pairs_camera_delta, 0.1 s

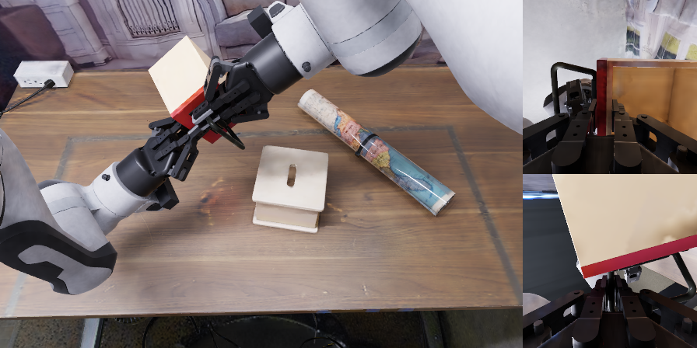R -84 -88 580, -79 51 33, 57 45 68, 8. L -107 -83 636, 77 -61 -20, -46 -74 49, 15. Camera 792, 0 -57 -82

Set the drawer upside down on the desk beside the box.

R: position x=-4 y=+0 z=-1 rotation rx=-0.4 ry=-0.8 rz=+0.2 grip=-8 | L: position x=+0 y=+0 z=+2 rotation rx=+0.0 ry=-0.4 rz=+0.3 grip=+30
